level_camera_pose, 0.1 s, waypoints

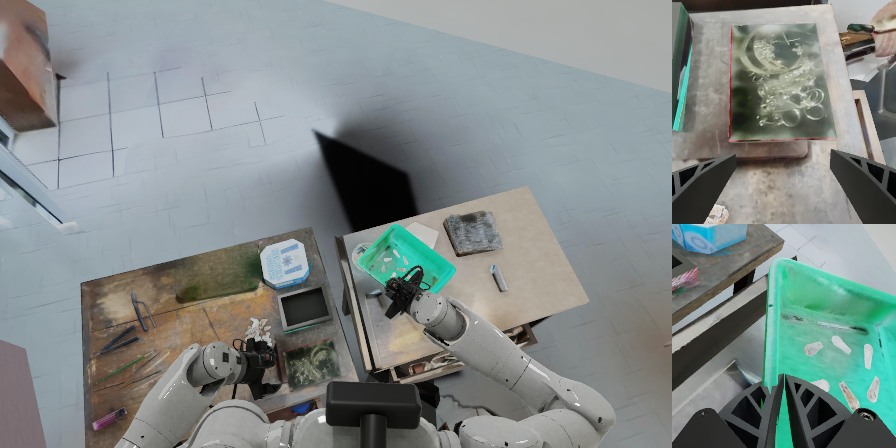R 176 1142 430, -35 72 60, 60 -32 73, 2. L -140 1184 206, 49 87 11, 23 0 -97, 79. Camera 1241, 2 88 48, 100 -2 0
R544785358465572560560468573002 L465796302549587511523500403079

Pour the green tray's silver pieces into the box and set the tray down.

R539784359459569559556468577000 L465796302549587511523500403078
